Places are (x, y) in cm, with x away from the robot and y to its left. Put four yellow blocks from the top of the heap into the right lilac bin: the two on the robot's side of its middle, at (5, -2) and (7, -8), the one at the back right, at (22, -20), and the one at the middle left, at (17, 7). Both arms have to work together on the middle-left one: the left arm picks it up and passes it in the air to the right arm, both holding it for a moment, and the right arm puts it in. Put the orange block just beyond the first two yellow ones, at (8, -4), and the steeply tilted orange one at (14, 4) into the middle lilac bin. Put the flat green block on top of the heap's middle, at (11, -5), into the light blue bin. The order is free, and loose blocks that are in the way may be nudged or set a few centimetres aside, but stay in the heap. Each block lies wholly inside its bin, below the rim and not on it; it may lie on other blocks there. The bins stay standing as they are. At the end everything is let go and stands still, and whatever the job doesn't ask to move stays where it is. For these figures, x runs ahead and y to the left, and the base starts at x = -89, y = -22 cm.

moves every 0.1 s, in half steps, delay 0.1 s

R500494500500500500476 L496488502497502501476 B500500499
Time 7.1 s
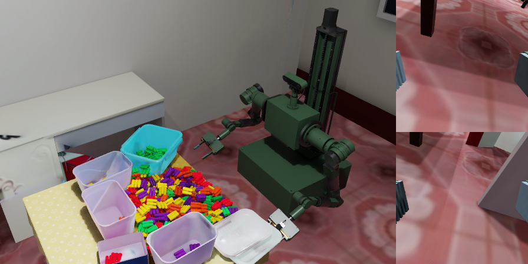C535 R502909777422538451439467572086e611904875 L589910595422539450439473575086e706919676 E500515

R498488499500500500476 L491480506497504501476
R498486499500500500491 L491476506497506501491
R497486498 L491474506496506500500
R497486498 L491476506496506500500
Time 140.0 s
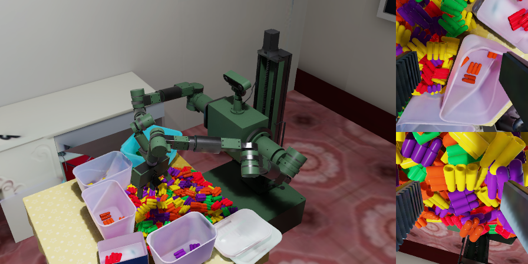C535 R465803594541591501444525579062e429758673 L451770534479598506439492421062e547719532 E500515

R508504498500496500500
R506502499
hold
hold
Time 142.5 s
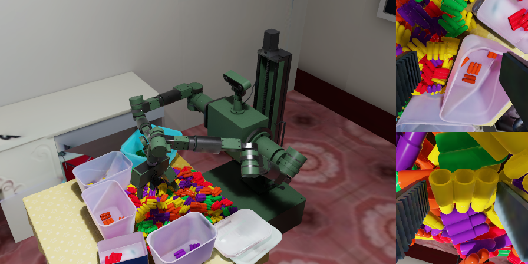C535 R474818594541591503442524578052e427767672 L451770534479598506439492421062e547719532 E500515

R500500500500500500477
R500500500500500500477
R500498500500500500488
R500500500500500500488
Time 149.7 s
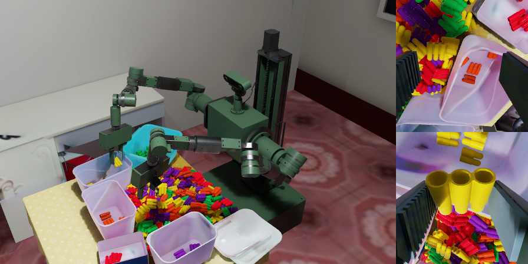C535 R408787602493597479561521576042e420738697 L451770534479598506439492421062e547719532 E500515

R476504500501516503490
R477508499499518504490e507492497
R477512499499520504490
R474510499501520506490
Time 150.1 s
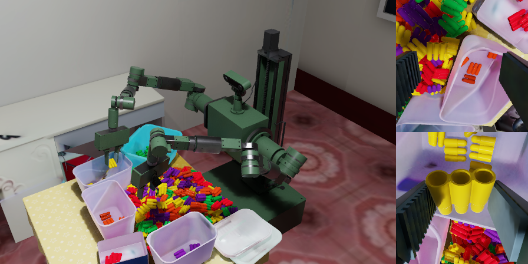C535 R402789602487597480571523567042e420738696 L451770534479598506439492421062e547719532 E500515

R479508498502516504490
R483514496501506503490
R482518495
R480518494499502502490
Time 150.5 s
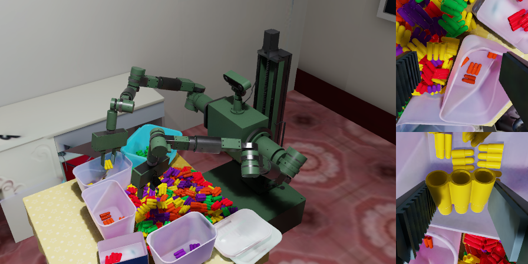C535 R398790601483597481574525562042e421738694 L451770534479598506439492421062e547719532 E500515

R480520494
R485516494
R487518494499500502490
R487522491
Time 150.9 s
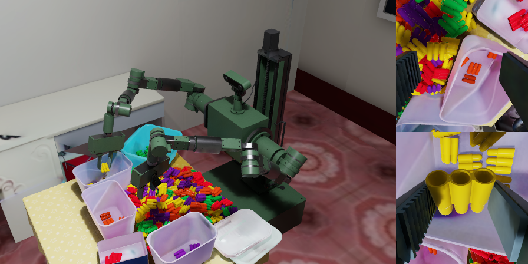C535 R394794599481596480575527561042e420740694 L451770534479598506439492421062e547719532 E500515

R486524493499500502490
R486524493
R488520492499500502490
R491520492
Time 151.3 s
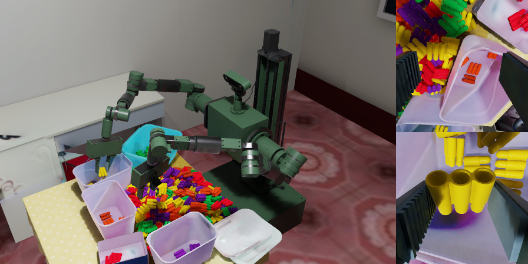C535 R391798598480596480574528561042e419743693 L451770534479598506439492421062e547719532 E500515

R492524490499500502490
R492526490
R491526492499500502490
R494522491
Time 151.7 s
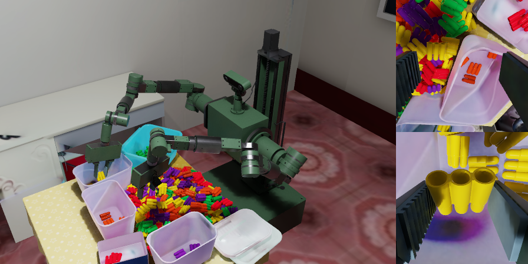C535 R389804595479595479574530560042e419746692 L451770534479598506439492421062e547719532 E500515

R492522490
R492524490499500502490
R492526490
R492526490499500502490
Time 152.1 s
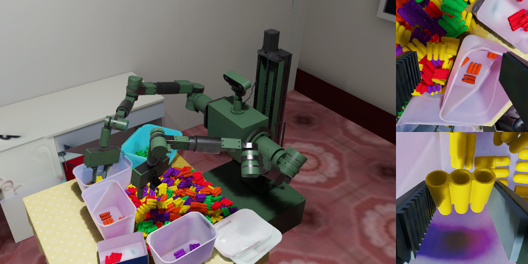C535 R388809593478595478574531560042e419749690 L451770534479598506439492421062e547719532 E500515

R497516493
R496514495
R491520492499500502490
R494522491
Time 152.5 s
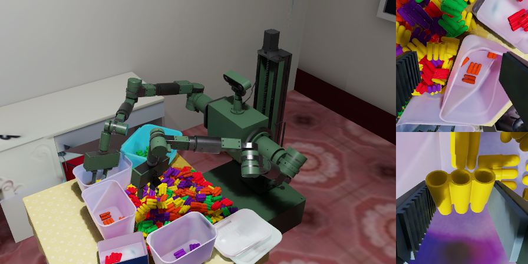C535 R386813591477595477573532560042e418751689 L451770534479598506439492421062e547719532 E500515

R496520492
R496520492501500503490
R496512495501500503514
R498502499500500500512
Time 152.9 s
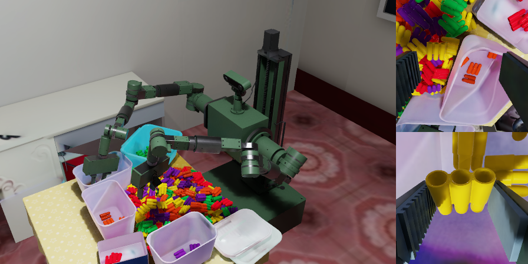C535 R385816590476594477573533560050e418753688 L451770534479598506439492421062e547719532 E500515

hold
hold
hold
hold
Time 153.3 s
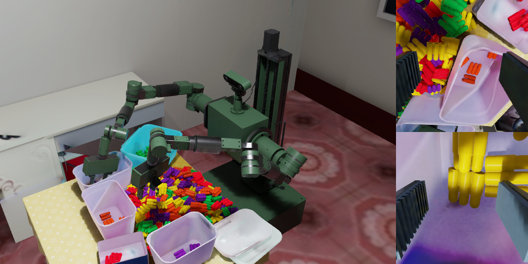C535 R385816590476594477573533560054e419753688 L451770534479598506439492421062e547719532 E500515

R504490505
R507478507
R504478508
R504476508501500498500
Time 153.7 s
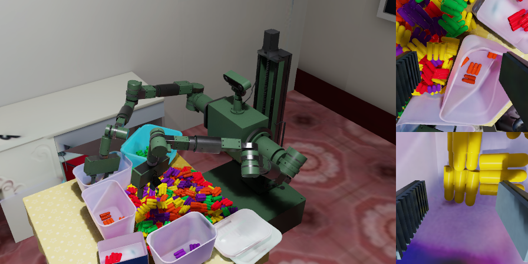C535 R386815591476595478573532561054e418752689 L451770534479598506439492421062e547719532 E500515

R506474509
R508474510
R508474510501500498500
R506474509
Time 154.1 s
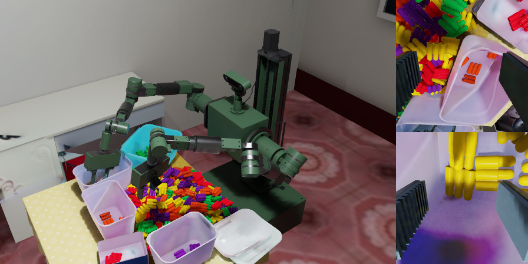C535 R388809593478595479573531561054e419749690 L451770534479598506439492421062e547719532 E500515

R504482505
R505482506501500498500
R506478509
R507474507
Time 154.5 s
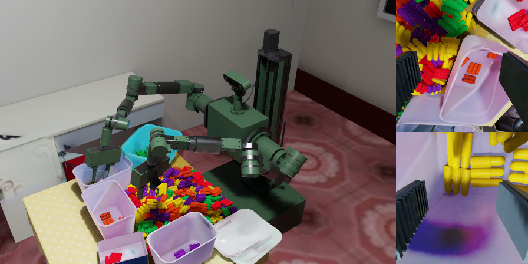C535 R389805595479595479574530561054e419747691 L451770534479598506439492421062e547719532 E500515

R508474510499500497500
R508474510
R506474509
R506474509501500498500
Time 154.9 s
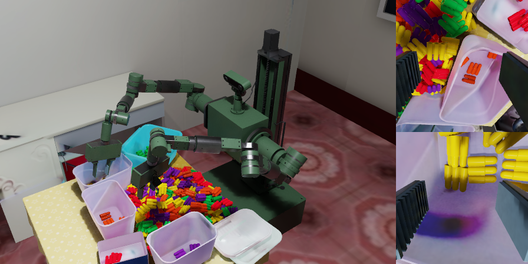C535 R391800597480596479574529561054e419744692 L451770534479598506439492421062e547719532 E500515

R504484505
R504484505
R506478509
R509474508501500498500
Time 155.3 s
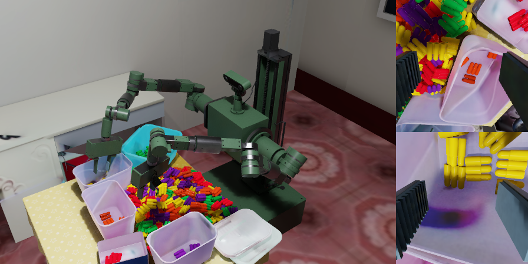C535 R392796598481596480574528561054e420741693 L451770534479598506439492421062e547719532 E500515

R508474510e511478502
R506474509
R506472509501500498500
R509474508
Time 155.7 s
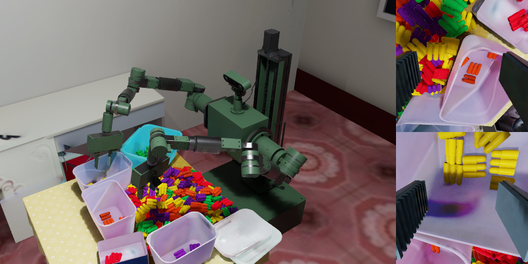C535 R393790601482596481575526561054e421738694 L451770534479598506439492421062e547719532 E500515

R504486505
R504484505
R507476507501500498500
R508474510
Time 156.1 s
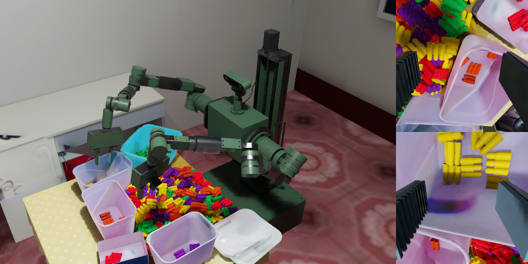C535 R394786602483597481575525561054e422735695 L451770534479598506439492421062e547719532 E500515

R508474510
R506476509501500498500
R502488504
hold
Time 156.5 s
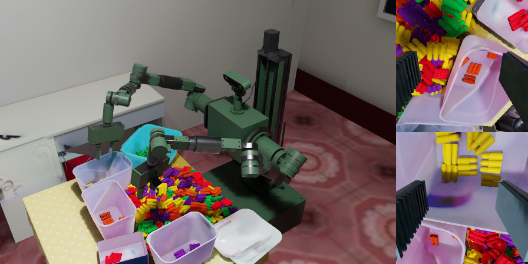C535 R395782604483597482575524561054e423733695 L451770534479598506439492421062e547719532 E500515

hold
hold
hold
hold
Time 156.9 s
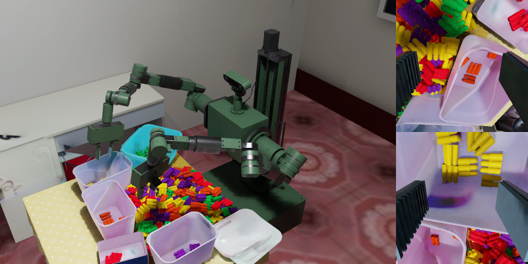C535 R395782604483597482575524561054e423733695 L451770534479598506439492421062e547719532 E500515

hold
hold
hold
hold
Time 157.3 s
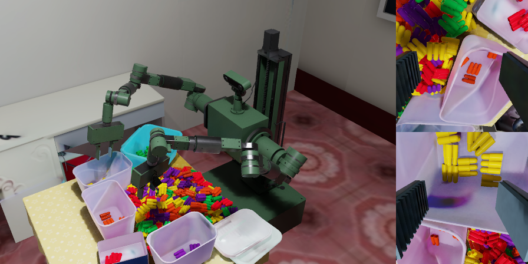C535 R395782604483597482575524561054e423733695 L451770534479598506439492421062e547719532 E500515

hold
hold
hold
hold
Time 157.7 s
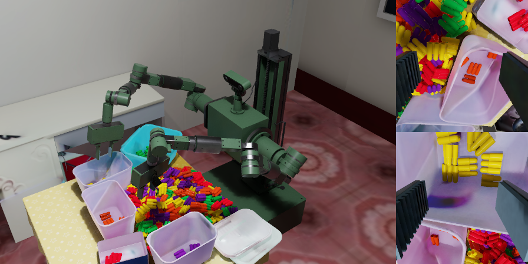C535 R395782604483597482575524561054e423733695 L451770534479598506439492421062e547719532 E500515

done
